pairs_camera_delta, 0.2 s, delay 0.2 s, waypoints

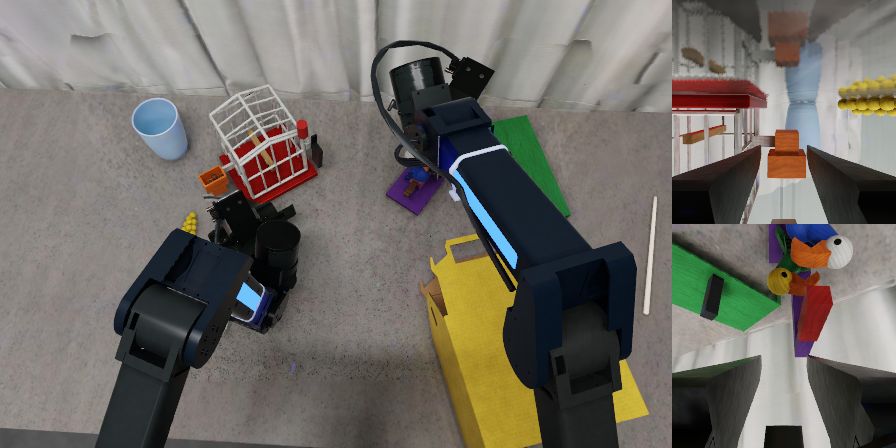R 177 -145 808, 35 -21 91, -83 -52 20, 33. L -179 -29 908, -49 -63 61, -85 49 -18, 41. Camera 873, -2 -39 -92

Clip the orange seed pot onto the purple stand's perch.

R: position x=-17 y=+1 z=+7 rotation rx=-1.9 ry=+0.8 rz=+1.7 grip=+1 | L: position x=-3 y=+3 z=+2 rotation rx=-0.3 ry=-0.1 rz=-0.2 grip=+1
